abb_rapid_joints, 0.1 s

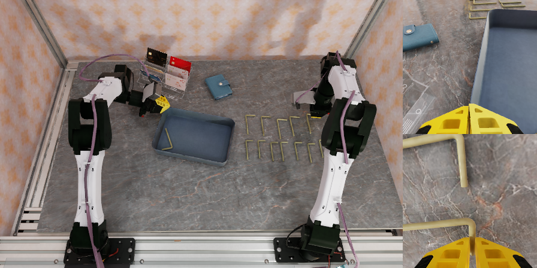R joints -12 141 125 -74 0 -95, 467 -404 28, -1 0 -100, 99 -12 -1, 4. L joints 1 148 118 -57 67 88, 487 132 55, -1 -92 -38, -100 3 -3, 0. Camera -149 9 952, 50 0 -87, -1 -100 0
T_ROB_R: MoveAbsJ [-12.1,141.4,124.9,-73.6,0.1,-95.2], vmax, fine, tool0;
T_ROB_R: g_MoveTo 4.4;
T_ROB_L: MoveAbsJ [1.0,147.6,117.6,-56.6,67.4,88.1], vmax, fine, tool0;
T_ROB_L: g_MoveTo 0.0;

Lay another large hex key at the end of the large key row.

T_ROB_R: MoveAbsJ [-11.4,140.7,122.5,-70.8,0.0,-96.6], vmax, fine, tool0;
T_ROB_R: g_MoveTo 0.0;
T_ROB_L: MoveAbsJ [0.6,149.9,117.4,-56.4,65.5,88.5], vmax, fine, tool0;
